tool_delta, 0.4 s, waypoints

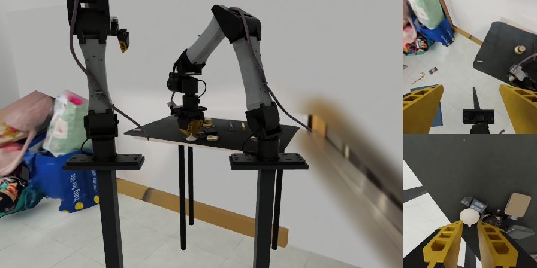R -38 283 1056, 1 100 0, 75 -1 66, 24. L -322 -7 1078, 0 87 49, 100 0 1, 94. Camera 312, 0 27 96, 100 0 0

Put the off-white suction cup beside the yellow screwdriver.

R500501504500499499501 L500500500500500500500
